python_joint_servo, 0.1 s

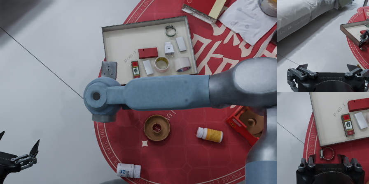R joints -158 -82 103 91 154 5 73, 437 74 26, 26 -2 -97, -8 -100 0, 57. L joints 108 -79 -72 -135 -16 35 41, 299 330 129, 77 -22 -59, -25 -97 3, 104. Camera 163 4 1101, 25 -1 -97, -2 -100 0
right.servo_j([-2.764, -1.428, 1.796, 1.597, 2.684, 0.092, 1.280])
right.gripper.move(0.057)
left.servo_j([1.879, -1.375, -1.253, -2.350, -0.278, 0.611, 0.723])
left.gripper.move(0.104)

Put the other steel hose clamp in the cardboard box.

right.servo_j([-2.778, -1.432, 1.786, 1.572, 2.677, 0.080, 1.263])
right.gripper.move(0.058)
